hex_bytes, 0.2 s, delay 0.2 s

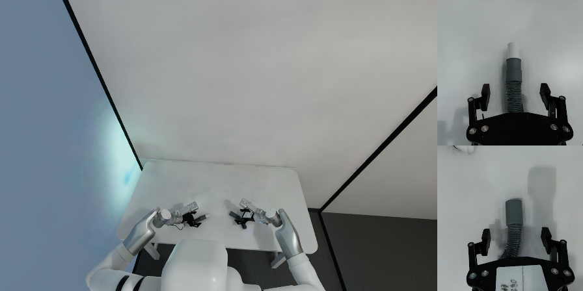R 162 1121 479, -61 71 35, 50 1 86, 70. L -104 1120 460, 63 71 32, 45 0 -89, 70. Camera 1170, 2 72 69, 100 -3 0

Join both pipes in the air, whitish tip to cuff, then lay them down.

7FC8048448008008000007FC806845800800800000
